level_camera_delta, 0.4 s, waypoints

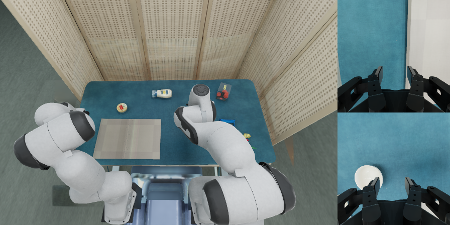R 136 927 493, 2 99 12, -15 12 -98, 45. L -545 1074 461, 0 100 0, 100 0 -1, 45. Camera 1166, -1 87 50, 100 1 0

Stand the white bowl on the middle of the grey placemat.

R442581560509514498499 L465374485499500500499
